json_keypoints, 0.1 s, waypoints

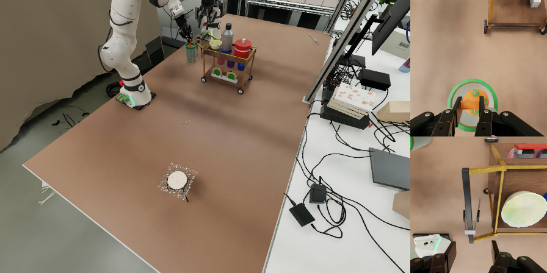R 227 -64 332, 2 -51 -86, 100 4 0, 53. L 42 50 170, 43 2 -90, 4 -100 0, 27. Camera 825 -1088 780, -30 52 -80, 87 49 -1
{"right": {"points": [224.7, -2.0, 435.0, 191.2, -65.0, 331.9, 263.7, -62.2, 332.2]}, "left": {"points": [-9.3, 47.2, 278.5, 42.9, 26.6, 169.8, 40.9, 73.4, 170.1]}}

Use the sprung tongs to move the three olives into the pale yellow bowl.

{"right": {"points": [216.2, 1.5, 393.0, 182.3, -58.9, 288.6, 254.2, -57.3, 289.1]}, "left": {"points": [-8.5, 48.0, 278.5, 42.6, 40.4, 169.7, 41.8, 60.4, 169.8]}}
